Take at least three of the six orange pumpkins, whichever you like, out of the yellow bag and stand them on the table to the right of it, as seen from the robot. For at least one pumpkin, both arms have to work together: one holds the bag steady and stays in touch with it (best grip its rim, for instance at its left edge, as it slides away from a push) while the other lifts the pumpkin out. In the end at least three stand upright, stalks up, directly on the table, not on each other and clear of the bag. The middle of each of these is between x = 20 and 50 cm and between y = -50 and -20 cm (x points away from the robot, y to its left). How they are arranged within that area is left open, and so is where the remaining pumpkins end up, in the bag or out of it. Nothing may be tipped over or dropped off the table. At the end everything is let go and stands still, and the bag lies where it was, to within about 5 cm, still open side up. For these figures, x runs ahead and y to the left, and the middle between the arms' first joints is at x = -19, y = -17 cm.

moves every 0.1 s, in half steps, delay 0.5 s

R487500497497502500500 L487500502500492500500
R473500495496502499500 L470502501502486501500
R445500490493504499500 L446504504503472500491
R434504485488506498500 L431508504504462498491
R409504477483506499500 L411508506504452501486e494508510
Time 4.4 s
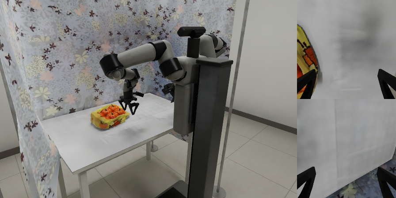C520 R536623589461582542446443562089e614529580 L470626530501600499565499424089e464538454

R399506474480508499500 L408510506506448500491e491514513
R387504472479508497500 L407506510507446501487
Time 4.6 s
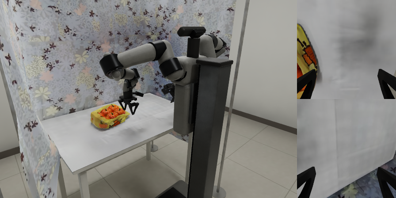C520 R535623589461582541447443563089e613529581 L469626530501600499567499426089e463538454

R388508465475508495500 L407504513507446501492
R385508465474510496500e399570511 L421514506504446498488
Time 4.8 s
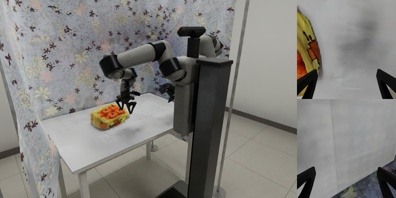C520 R530622589463584540448445566089e609532584 L464626531502600501575499433082e463539455

R385506465473510498500e399564501 L424514506504446498492
R389508463471512497500 L427510509507446498489
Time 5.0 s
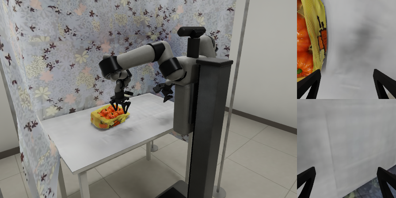C520 R520622588464586537451449571089e602537587 L455627531502600503585500448073e462541455

R388506465471512494500 L428512507507446498493
R384502464470512495500 L432516505505446497489
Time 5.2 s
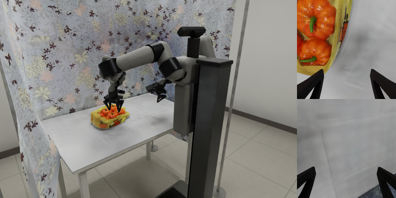C520 R509622587466588532453455576089e592543590 L445626534500600506594502465065e461543457

R386500464470512498500 L437518506505446497493e498546540
R401496468473512498500e407484461 L441516508505450497491e499536541
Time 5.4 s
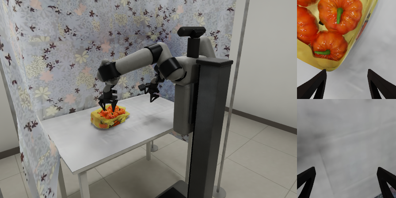C520 R497622585468591526457461581089e582549591 L436626535499600508599503484057e460547459

R414496471477510499500e417474458 L444508507504452498495
R429492476483506499500 L451498511506462500494
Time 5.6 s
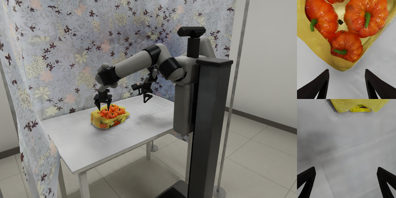C520 R487623583471594519461470587089e572554590 L428626536497599511600503504050e459553462

R440494475484504500500 L469510508504470498500e501512530
R452494483489504501500 L482516500503478497500e500498521
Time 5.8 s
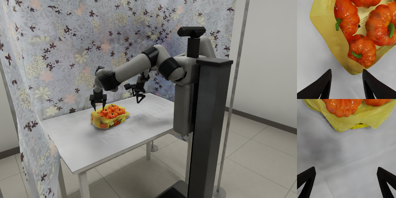C520 R476624581474596511465480591089e562556587 L421627537495599512597502524042e458558465

R461492488492502501500 L477506499502482501500
R474494488 L482496503502488501500
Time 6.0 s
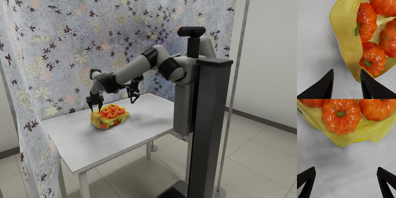C520 R467625580476597504470488595089e553555583 L414628537494599513591501541037e458562470

R479494490497500503500 L488498505502492501500e498476509
R488496492 L494500500e496476502
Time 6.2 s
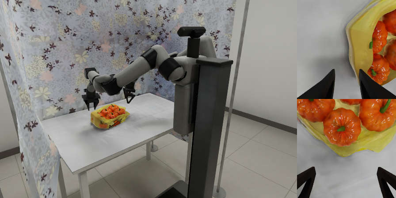C520 R461625578477597499472495596089e547552580 L409627539491599514585500552033e458565473

R493496496 L491494495
R495498496e497492497 L486494488
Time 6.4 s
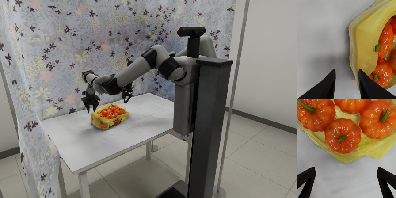C520 R457625577477597496474498597089e543552577 L408629538492599513582499558032e459566475

R495498496 L489498491
R496498499 L489498491
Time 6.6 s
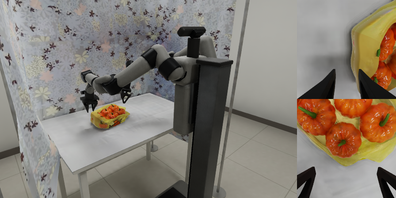C520 R455625576477597495474499597089e541551575 L407629539491599514580498560032e459565477

R494496498 L491496492
R495498496 L491496492
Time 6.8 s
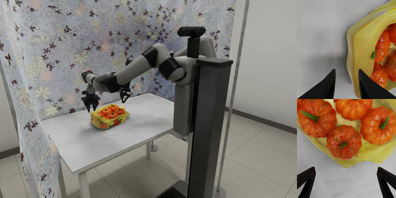C520 R454624576477597495475499597089e541551575 L408630540492599514580497560032e458563478

R497498497 L491498492
R497498497 L491498492
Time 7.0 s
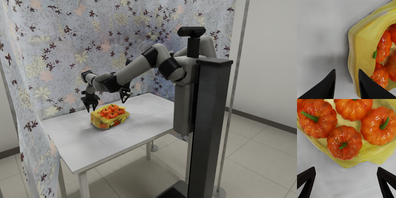C520 R454624576477597494475500597089e541551575 L408630540492599514580498561032e458563477

R495498496 L491498492
R497498497 L491498492
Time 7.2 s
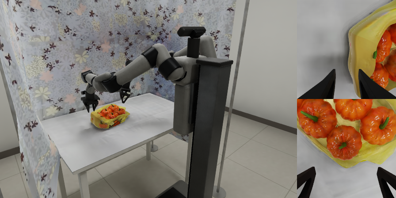C520 R454624576477597494475500597089e541550575 L408629540492599514580498561032e458563477

R497498497 L491498492
R497498497 L492498494
R497498497 L495498496
R497498497
R497498497
hold
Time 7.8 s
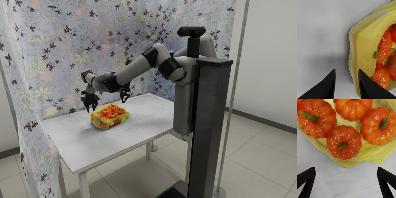C520 R454624576477597494475500597089e541550575 L407629540492599514579498561032e458563477

R494506498 L504514495
R490514494 L511526493
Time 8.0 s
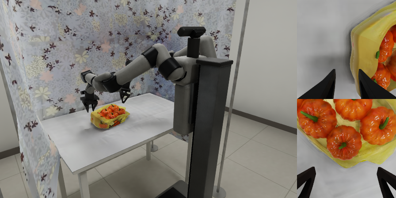C520 R454624576477597494475500597089e541550575 L407629539491599514579499561032e458563477

R485528490500502500500 L518552489
R483538489498504499500 L523572485500498497500e502504488
R485536490 L517574486e503500497
R485528487500502500500 L509562489
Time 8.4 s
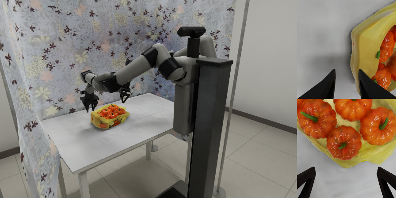C520 R454624576476597494475500597089e540550575 L406629539490599514579499561032e458563477

R488522490 L496542499
R491518489 L506540505
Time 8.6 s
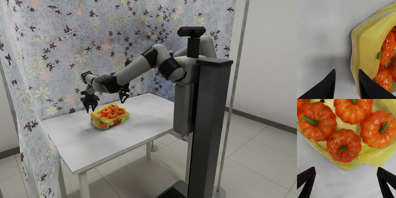C520 R452625575476597494475499597089e539551574 L407631539490598515579499562032e458564476

R493512496 L510530506
R495510496497502500500 L509522502
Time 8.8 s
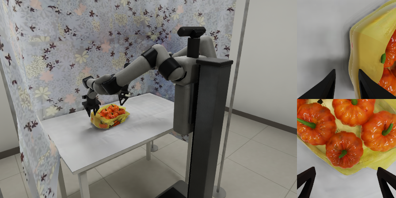C520 R451629575476597495476499597089e537552571 L410639538491598515578498562032e459565475

R498506496 L506512502498502499467
R500502497 L506508502498502499467e499490507
